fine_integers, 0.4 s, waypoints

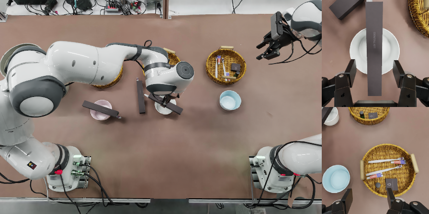R 484 -439 272, 6 41 -91, 99 -16 0, 60. L 300 4 122, 10 16 -98, 86 -50 0, 59. Camera -93 26 1054, 35 1 -94, 0 -100 -1
48407,-43946,27151,-21503,-18295,-4635,6003,30009,377,12216,-26348,-15181,-2504,5946

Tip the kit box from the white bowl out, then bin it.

48395,-43950,27137,-21499,-18296,-4644,6035,29789,20,6316,-25663,-14745,-4076,6012
